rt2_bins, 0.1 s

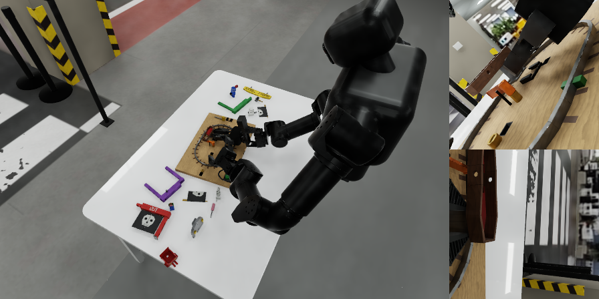R 570 -49 48, 96 16 -24, 16 -99 -1, 22. L 501 48 98, 77 -54 -34, 20 71 -68, 99. Camera 49 745 1082, 31 -55 -78, -87 -50 0

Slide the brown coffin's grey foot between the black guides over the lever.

0 128 128 128 128 128 128 255 128 128 128 128 128 128 0
